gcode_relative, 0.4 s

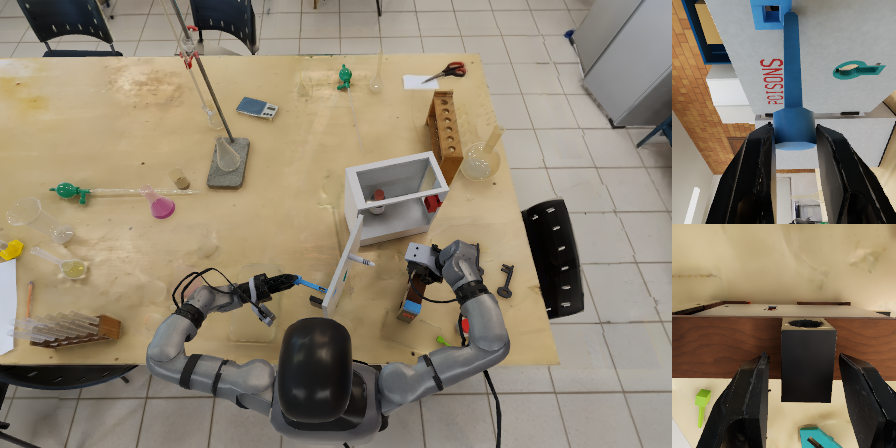R 284 -249 137, 9 22 -97, 93 -36 0, 39. L 247 87 198, 28 -96 -2, 2 2 -100, 22. Camera -12 -25 1024, 44 1 -90, 0 -100 -1

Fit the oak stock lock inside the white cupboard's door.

T1 G91 G1 X0.5 Y-0.1 Z0.0 A0.0 B0.0 C0.0 S40.2
T2 G91 G1 X0.0 Y0.0 Z0.0 A0.0 B0.0 C0.0 S9.8
